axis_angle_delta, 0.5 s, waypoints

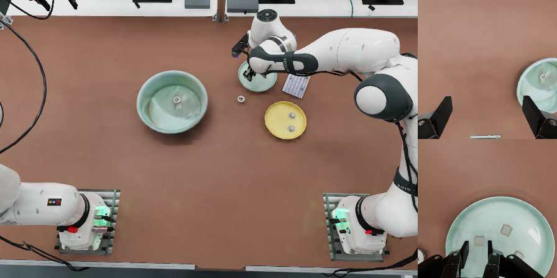R 610 -149 37, -1 0 -100, 78 -62 0, 33. L 612 523 417, 3 -5 -100, 1 -100 5, 89. Camera -55 37 1038, 33 1 -94, 1 -100 -1

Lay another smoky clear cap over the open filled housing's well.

right position: 0.0 0.1 -1.8; rotation: 0.24 0.02 0.97 1.6
